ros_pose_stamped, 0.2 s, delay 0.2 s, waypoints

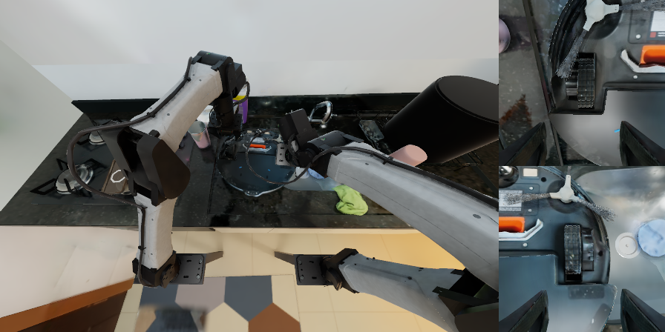R 349 -135 157, 56 -9 -83, -9 -99 4, 57. L 420 86 170, 8 3 -100, -9 -100 -3, 57. Camera 64 8 581, 49 0 -87, 1 -100 1
right_pose: {position: {x: 0.3488, y: -0.1353, z: 0.1570}, orientation: {x: 0.955, y: -0.039, z: 0.293, w: 0.034}}
right_gripper: {position: 0.0566}
left_pose: {position: {x: 0.4203, y: 0.0864, z: 0.1701}, orientation: {x: -0.998, y: 0.043, z: -0.038, w: 0.015}}
left_gripper: {position: 0.0570}

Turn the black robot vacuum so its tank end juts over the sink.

right_pose: {position: {x: 0.3788, y: -0.1351, z: 0.1090}, orientation: {x: 0.956, y: -0.037, z: 0.287, w: 0.036}}
right_gripper: {position: 0.0561}
left_pose: {position: {x: 0.4203, y: 0.0884, z: 0.1081}, orientation: {x: -0.998, y: 0.047, z: -0.032, w: 0.019}}
left_gripper: {position: 0.0561}
